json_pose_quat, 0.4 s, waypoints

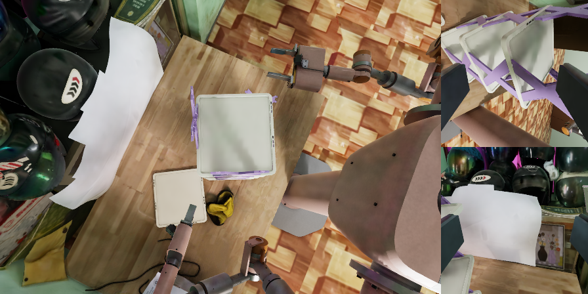R 425 -274 556, 96 27 2, 27 -96 -3, 78. L 460 285 470, 12 -80 -59, 4 -59 81, 64. Camera 406 157 1360, 7 -13 -99, -90 -43 -1
{"right": {"position": [0.425, -0.274, 0.556], "rotation": [0.106, -0.696, -0.086, -0.705], "gripper": 0.078}, "left": {"position": [0.460, 0.285, 0.470], "rotation": [0.450, 0.891, 0.048, 0.045], "gripper": 0.064}}

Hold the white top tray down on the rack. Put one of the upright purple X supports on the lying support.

{"right": {"position": [0.462, -0.163, 0.595], "rotation": [0.141, -0.679, -0.119, -0.710]}, "left": {"position": [0.463, 0.221, 0.500], "rotation": [0.634, 0.769, 0.063, 0.060]}}
